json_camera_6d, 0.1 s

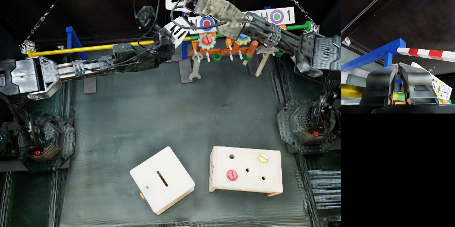R 53 -329 803, -9 -45 89, -99 11 -4, 18. L 44 -277 893, 39 -63 67, 59 -39 -71, 0. Camera 1003, -2 -37 -93
{"right": {"position": [0.053, -0.329, 0.803], "rotation": [0.081, 0.887, 0.454, -0.993, 0.113, -0.044], "gripper": 0.018}, "left": {"position": [0.044, -0.277, 0.893], "rotation": [-0.706, -0.674, -0.217, 0.589, -0.389, -0.708], "gripper": 0.000}}

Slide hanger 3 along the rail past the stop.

{"right": {"position": [0.051, -0.327, 0.801], "rotation": [0.080, 0.887, 0.455, -0.992, 0.114, -0.049], "gripper": 0.000}, "left": {"position": [0.060, -0.272, 0.882], "rotation": [-0.701, -0.679, -0.216, 0.580, -0.367, -0.727], "gripper": 0.000}}
